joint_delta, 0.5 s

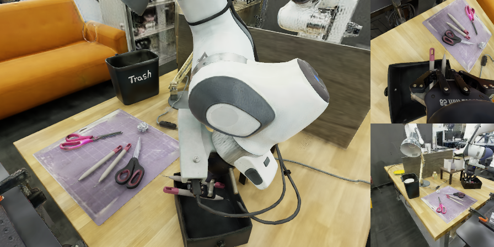R joints -28 38 -2 -117 29 127 -11, 445 -168 63, -15 50 -85, 70 66 27, 22. Camera 190 -381 486, 61 51 -61, 64 -77 -1

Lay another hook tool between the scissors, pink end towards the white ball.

R493493505493499502498501
